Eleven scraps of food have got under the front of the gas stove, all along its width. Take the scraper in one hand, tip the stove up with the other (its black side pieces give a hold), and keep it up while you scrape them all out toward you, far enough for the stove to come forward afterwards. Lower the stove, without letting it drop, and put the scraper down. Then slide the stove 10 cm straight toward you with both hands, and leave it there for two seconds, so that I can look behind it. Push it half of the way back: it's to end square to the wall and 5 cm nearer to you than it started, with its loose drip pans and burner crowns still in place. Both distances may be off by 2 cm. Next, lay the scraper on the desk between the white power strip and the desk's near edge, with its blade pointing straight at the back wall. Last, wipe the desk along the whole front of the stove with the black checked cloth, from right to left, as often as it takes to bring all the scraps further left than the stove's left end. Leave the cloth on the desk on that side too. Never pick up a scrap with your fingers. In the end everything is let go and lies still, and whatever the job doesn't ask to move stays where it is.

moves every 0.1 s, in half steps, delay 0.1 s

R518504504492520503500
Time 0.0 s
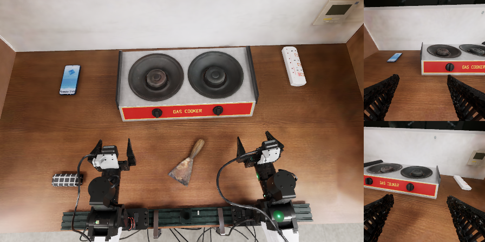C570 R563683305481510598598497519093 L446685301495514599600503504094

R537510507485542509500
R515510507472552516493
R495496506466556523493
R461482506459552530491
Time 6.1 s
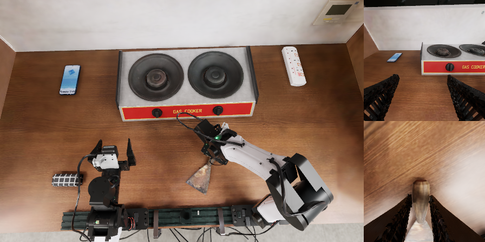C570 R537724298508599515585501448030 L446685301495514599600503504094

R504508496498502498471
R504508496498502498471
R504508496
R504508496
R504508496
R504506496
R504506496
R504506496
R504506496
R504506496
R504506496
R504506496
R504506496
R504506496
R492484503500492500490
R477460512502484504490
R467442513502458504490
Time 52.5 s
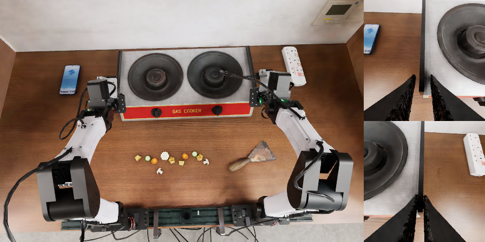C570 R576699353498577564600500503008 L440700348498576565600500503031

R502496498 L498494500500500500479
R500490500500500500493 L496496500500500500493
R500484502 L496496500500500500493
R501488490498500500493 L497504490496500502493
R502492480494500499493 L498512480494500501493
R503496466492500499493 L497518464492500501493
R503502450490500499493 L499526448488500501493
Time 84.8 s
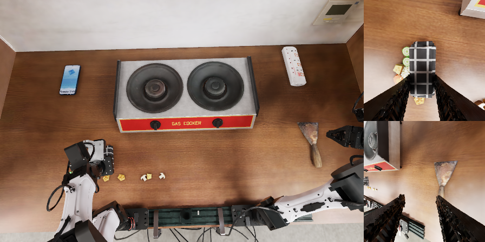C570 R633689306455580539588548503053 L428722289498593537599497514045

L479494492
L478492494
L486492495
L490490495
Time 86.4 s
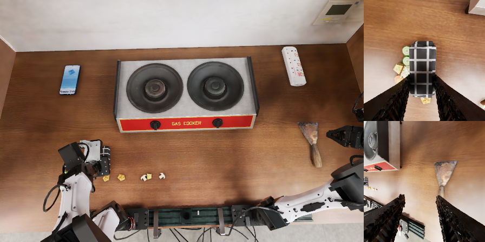C570 R633689306455580539588548503053 L425722288497593536599498512045

L524456496500496504490
L538446497
L571458496508506501490
L597472497510514501490
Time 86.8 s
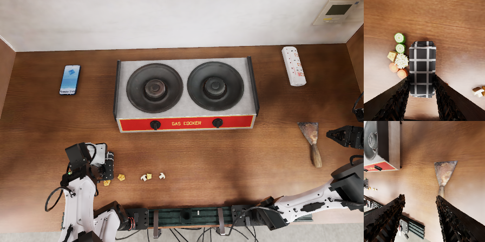C570 R633689306455580539588548503053 L431719282496596528599501511045

L619478499512522499490
L627484496510522497490
L632478504514520495490
L640476507513520491490
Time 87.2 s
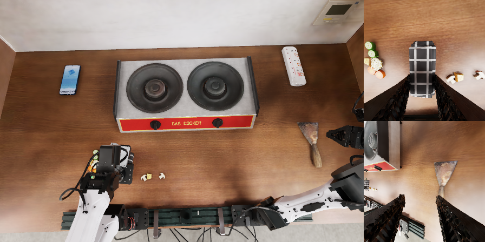C570 R633689306455580539588548503053 L448716281499595531600504491045

L645478499511522489490
L653476500509524489490
L659474498507528487490
L661474497505530484490
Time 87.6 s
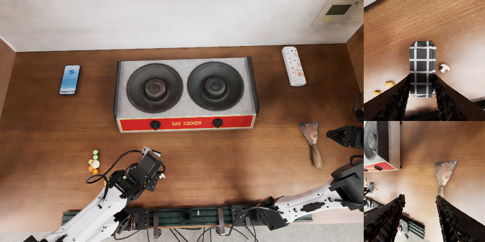C570 R633689306455580539588548503053 L474717277505595531593507464045

L633484498503524484490
L605496498501518484490
L564510502501510486490
L544518504501506486490
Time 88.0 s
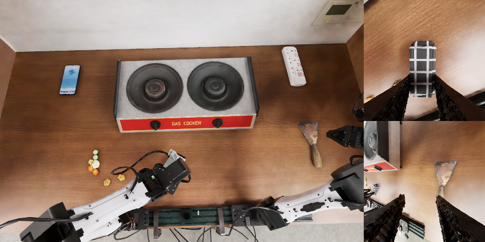C570 R633689306455580539588548503053 L490718276510595530587506451045

L532514503501502486490
L518516496499502490490
L515508493499502492490
L515502493497502492490
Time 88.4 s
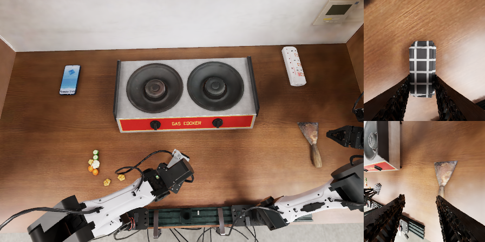C570 R633689306455580539588548503053 L495721277514594532586504450045

L513502493497502494490
L513500493497502494490
L513500491497502494490
L511500491497502494490
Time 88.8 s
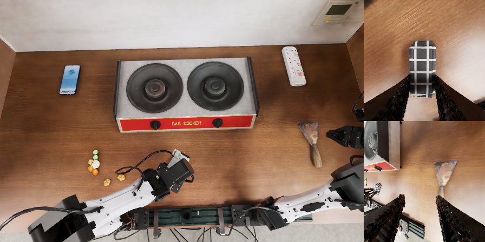C570 R633689306455580539588548503053 L495721278515593532587504450045

L511500493497502494490
L509500493497502494490
L507500495496502496490
L505500494
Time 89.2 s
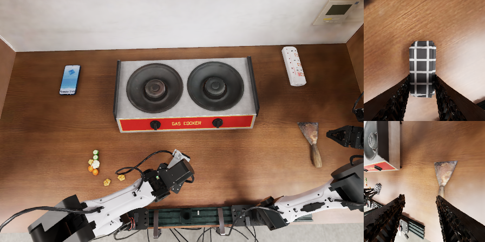C570 R633689306455580539588548503053 L496722278516593532587503450045

L505500494
L504500496
L502500496
hold
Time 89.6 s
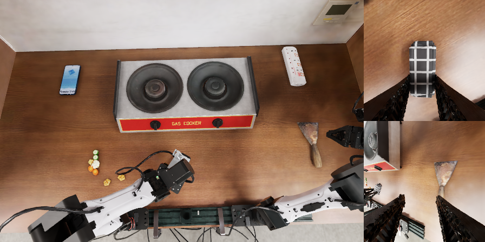C570 R633689306455580539588548503053 L496722277517593532587501450045

hold
hold
L476498496500486500490
L450500493500470500490
L430502494502456500490
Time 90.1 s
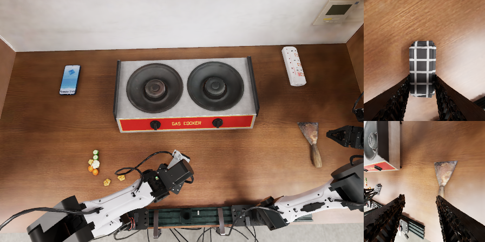C570 R633689306455580539588548503053 L495722276518593531587500451045

L422502499502448502490
L415502504504444504490
L409500510505440507490
L405504511507444507490
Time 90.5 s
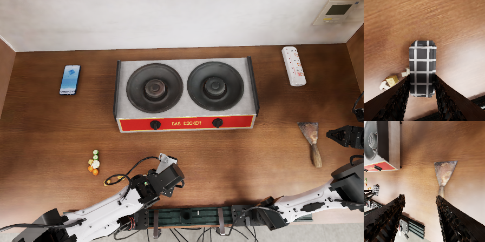C570 R633689306455580539588548503053 L488722273514594531594497466045

L404506515507448507490
L402506513507462509490
L399506511507478511490
L399508507505490512490
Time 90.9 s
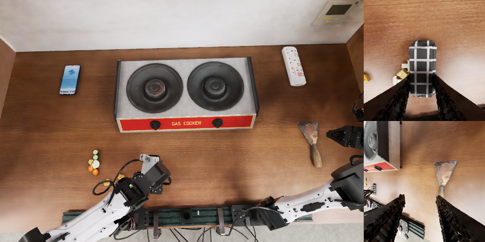C570 R633689306455580539588548503053 L474722274508594535600494493045

L403512503503500514490
L408512498501508514490
L410514494499512514490
L413516490497516514490
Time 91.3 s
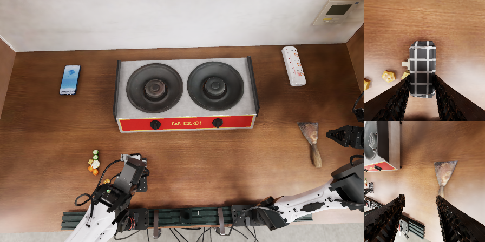C570 R633689306455580539588548503053 L460722276506592539600493502045

L417516488495518514490
L419512487495520514490
L419516483493522515490
L421520483491522513490
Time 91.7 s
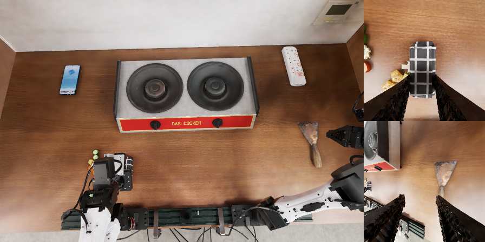C570 R633689306455580539588548503053 L447722277505591541600493504045

L421516487491520513490
L441514483489518515490
L429514483489516515490
L435508482488516517490
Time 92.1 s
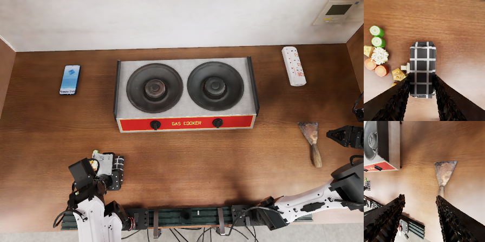C570 R633689306455580539588548503053 L439722278508591542600491502045

L431504484488510519490
L445502485488508519490
L449502485490504517490
L447500487490500517490
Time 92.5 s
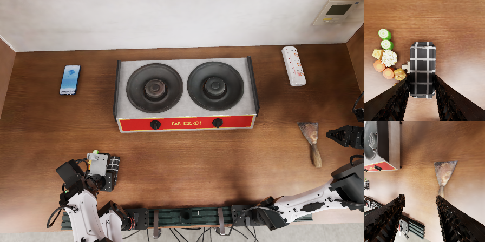C570 R633689306455580539588548503053 L433722277510591541599492494045

L445500489491498515490
L449500491491498515490
L449498491491496515490
L449498491491496515490
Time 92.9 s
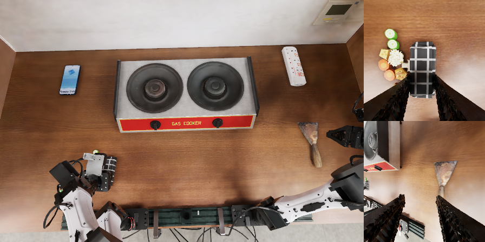C570 R633689306455580539588548503053 L430722277510591541599492493045

L449496491491496515490
L451496489491496515490
L457498488491494515490
L463498489491494513490
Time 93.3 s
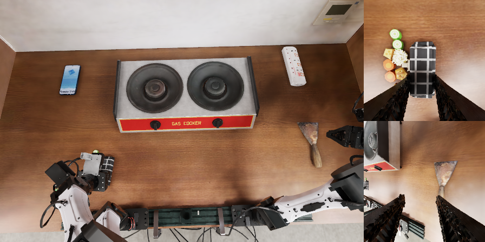C570 R633689306455580539588548503054 L428722277511591540599492493045

L465496491491494513490
L465496491491494513490
L500500500500500500490
L500500500500500500490
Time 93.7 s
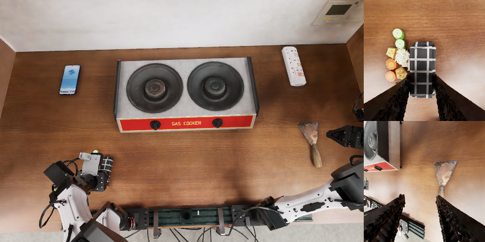C570 R633689306455580539588548503054 L426722277509591539600493493045

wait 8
L502500500
L502498500
L500498500500500500514
L496496502502500502510
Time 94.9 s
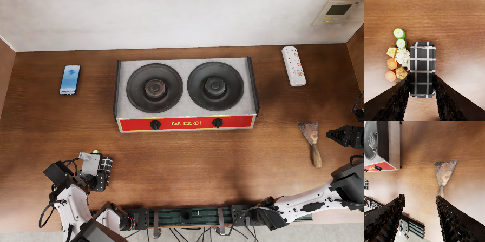C570 R633689306455580539588548503054 L426722277509592539600493493046

L494470503502500502514
L491444505502498504505
L477410512501494508500
L464390517499492512500
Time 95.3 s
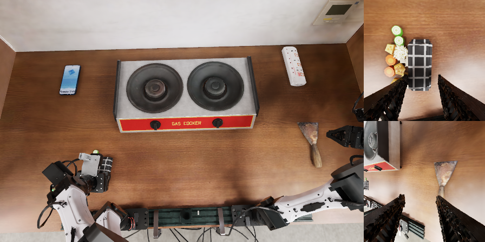C570 R633689306455580539588548503054 L427718275510593537599492494059

L456384518491486513500
L452386520487482513500
L456400520487482511500
L464416517487484507500
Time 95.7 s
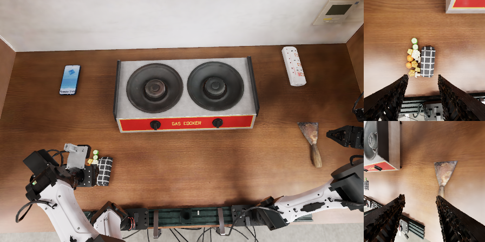C570 R633689306455580539588548503054 L421700277504595531600496499059

L479442512492490503500
L487458511496494502500
L493476507
L495484508
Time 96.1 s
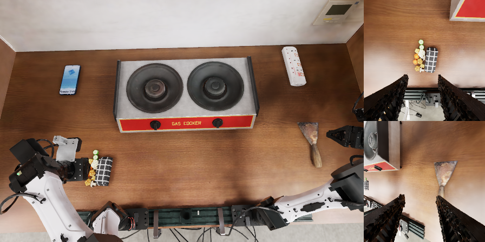C570 R633689306455580539588548503054 L418692278501597526600498503059

L497488508
L499488508
L499488508
L497492506
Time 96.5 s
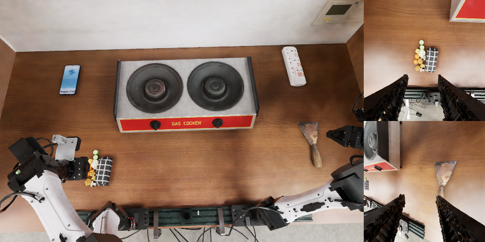C570 R633689306455580539588548503054 L418691279501597526600498503059

L500496502
hold
hold
hold
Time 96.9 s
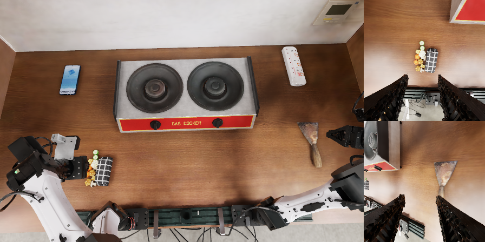C570 R633689306455580539588548503054 L418690279501597526600498504059

hold
hold
hold
hold
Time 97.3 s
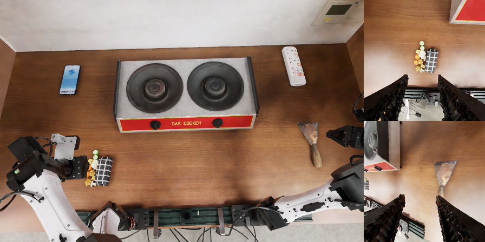C570 R633689306455580539588548503054 L418690279501597526600498504059

hold
hold
hold
hold
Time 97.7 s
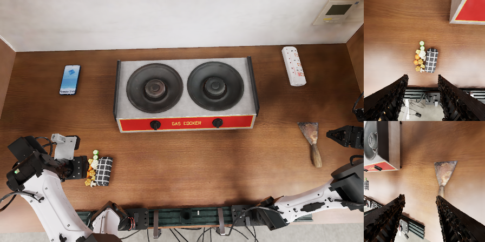C570 R633689306455580539588548503054 L418690279501597526600498504059

hold
hold
hold
hold
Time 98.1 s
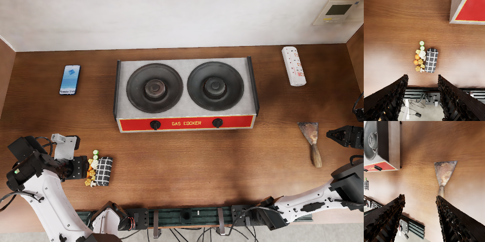C570 R633689306455580539588548503054 L418690279501597526600498504059

done
